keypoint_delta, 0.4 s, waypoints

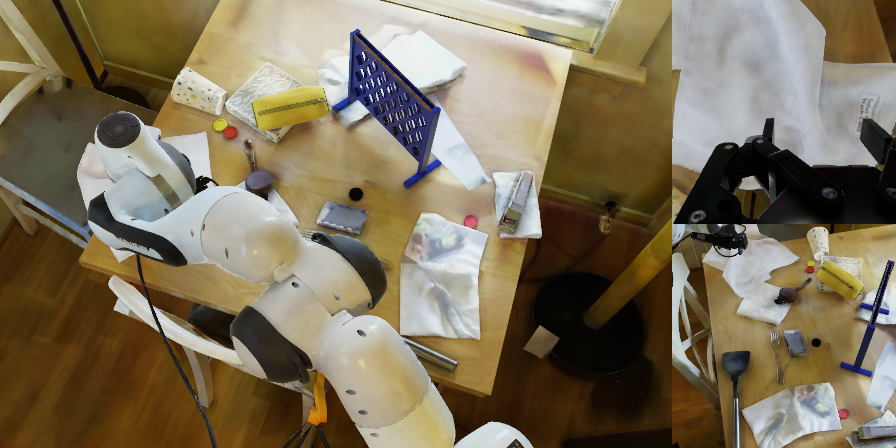R -379 1243 668, -12 98 13, -77 -1 -64, 75. Camera 1367, 0 89 45, 100 0 0

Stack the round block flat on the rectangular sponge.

R570487538537504458491499531
